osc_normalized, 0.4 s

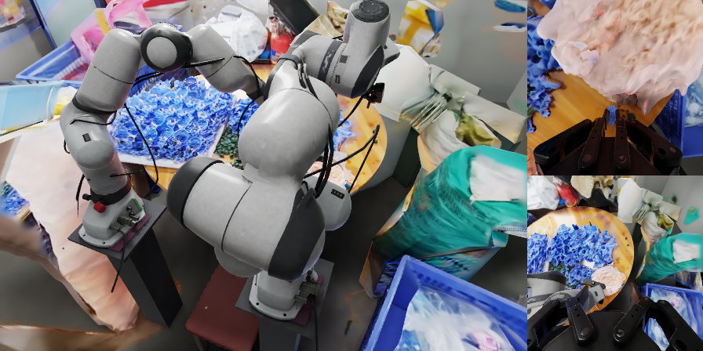R 354 -358 408, 50 3 -87, 1 -100 -2, 88. L 311 -227 15, -1 0 -100, -29 -96 0, 18. Camera -492 -427 920, 66 26 -71, 37 -93 0

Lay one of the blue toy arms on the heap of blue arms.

[0.000, 0.000, 0.000, 0.000, 0.000, 0.000, -1.00, 0.038, 0.040, 0.344, 0.002, -0.002, -0.029, 1.00]
